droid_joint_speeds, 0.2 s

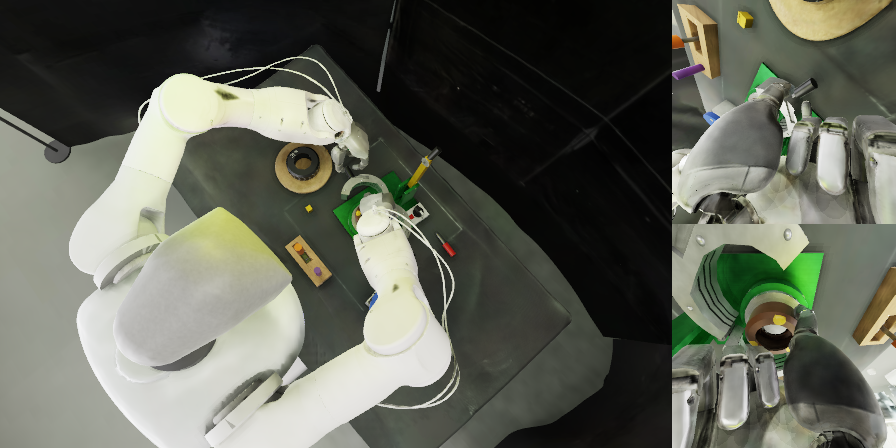R joints 113 -9 -55 87 -79 -6 -12, 470 -9 70, 10 -14 -98, -81 -58 0, 83, tips -62 -49 201, -61 -148 199, -27 -77 97, -7 -79 92, 11 -87 82. L joints 106 -30 -44 71 -73 16 9, 512 149 91, -27 2 -96, 92 -30 -26, 26, tips -47 76 195, -48 111 195, -27 78 99, -5 79 94, 13 85 84. Camera 222 -158 1119, 14 19 -97, 75 -66 -2

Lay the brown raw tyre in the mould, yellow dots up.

[-0.05, -0.06, 0.08, -0.01, -0.09, 0.07, -0.01, 0.58, 0.000, 0.000, 0.000, 0.000, 0.000, 0.000, 0.000, 0.000, 0.000, 0.000, 0.000, 0.000, 0.000, 0.000, 0.000, 0.00, 0.00, 0.00, 0.00, 0.00, 0.00, 0.00, 0.74, 0.000, 0.000, 0.000, 0.000, 0.000, 0.000, 0.000, 0.000, 0.000, 0.000, 0.000, 0.000, 0.000, 0.000, 0.000]
